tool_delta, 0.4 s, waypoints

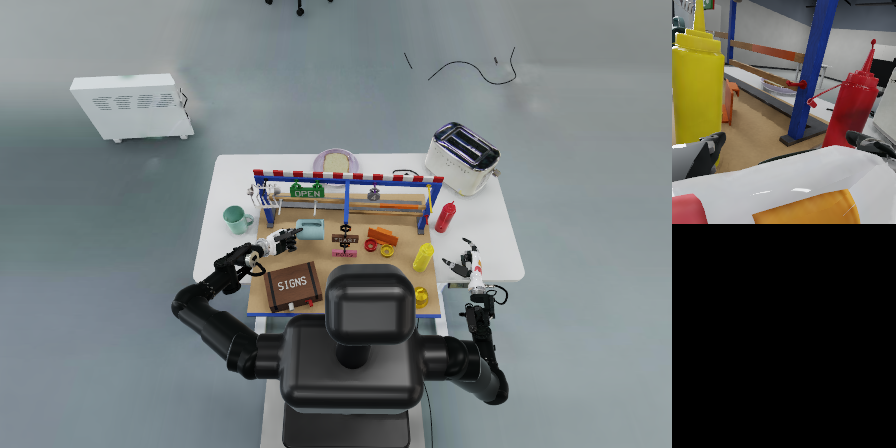R 428 1197 601, -71 -4 71, 70 -18 69, 95, tips -47 91 189, -47 207 191, -51 123 149, -71 125 142, -93 128 136. L -120 1164 660, 87 -28 42, 3 86 51, 73, tips -1 118 174, 0 211 181, 17 140 131, 32 150 122, 53 158 115. Camera 1299, 0 86 51, 100 0 0

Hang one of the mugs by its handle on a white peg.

L497513502501495496454i500500500
